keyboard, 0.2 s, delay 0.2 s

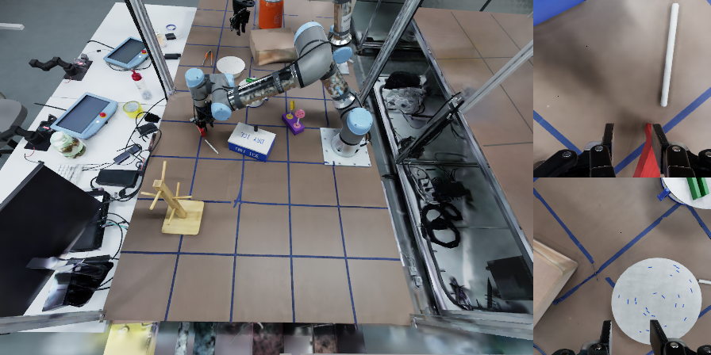R -107 753 1343, 1 100 0, -64 1 -77, 36. L -256 940 796, 0 100 0, -70 0 -72, 36. Camera 1014, 5 88 47, 100 -5 0

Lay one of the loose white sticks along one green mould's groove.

R> x1 L> d1
